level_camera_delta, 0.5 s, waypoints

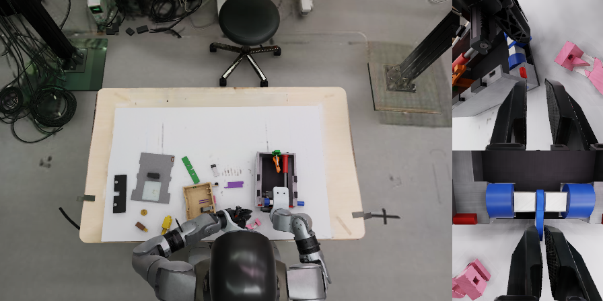R 178 1090 140, 2 95 32, 100 -1 -5, 5. L 87 1055 117, 81 53 24, -22 66 -71, 14. Camera 1115, 1 95 31, 100 -1 0

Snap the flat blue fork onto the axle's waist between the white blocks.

R500500506500500501495 L500500500500500500501
